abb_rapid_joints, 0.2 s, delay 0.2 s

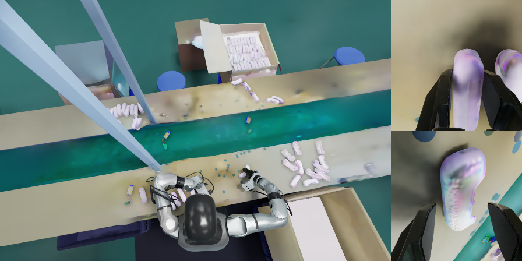R joints -20 -85 37 11 -38 -29 5, 262 -289 30, 52 27 -81, 56 61 56, 49. L joints -99 35 -103 -23 -13 31 -56, 176 4 27, -13 -7 -99, -46 89 0, 26. Camera 76 15 1117, 40 0 -92, -4 -100 -2
T_ROB_R: MoveAbsJ [-20.1,-84.7,37.0,10.9,-38.2,-28.9,5.3], vmax, fine, tool0;
T_ROB_R: g_MoveTo 49.2;
T_ROB_L: MoveAbsJ [-99.1,34.8,-102.7,-23.0,-13.4,31.4,-55.6], vmax, fine, tool0;
T_ROB_L: g_MoveTo 26.3;

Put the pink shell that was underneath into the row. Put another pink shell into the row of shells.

T_ROB_R: MoveAbsJ [-21.0,-83.1,37.5,11.7,-39.5,-28.4,5.9], vmax, fine, tool0;
T_ROB_R: g_MoveTo 20.4;
T_ROB_L: MoveAbsJ [-98.0,34.4,-103.7,-21.8,-12.5,30.3,-54.8], vmax, fine, tool0;
T_ROB_L: g_MoveTo 15.4;
